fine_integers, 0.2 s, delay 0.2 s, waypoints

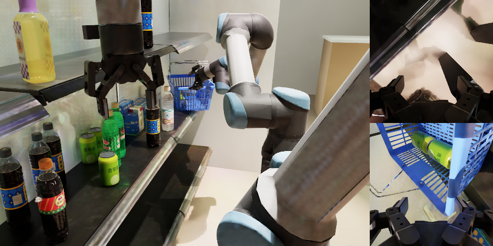R 516 -966 194, 79 -38 -48, -21 56 -80, 75. L 326 252 407, -4 2 -100, -67 -75 1, 85. Camera 77 765 584, 25 -91 -34, -97 -26 0
51638,-96593,19404,-7553,20847,-9451,7507,32632,25243,40686,-29327,11186,719,8493

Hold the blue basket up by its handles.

52546,-102986,24557,-6274,21076,-14281,7504,32629,25244,40682,-29327,11186,721,8494
